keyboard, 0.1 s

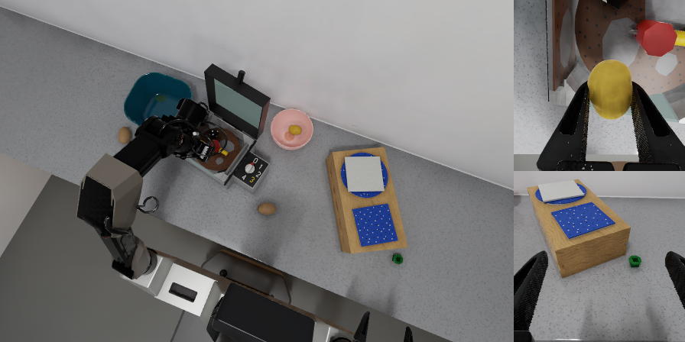R 318 702 -212, 34 11 93, 94 1 -35, 100. L -180 747 260, 5 97 25, 89 7 -46, 33. Camera 907, 0 97 24, 100 0 0

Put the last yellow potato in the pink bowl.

L> r2 x10
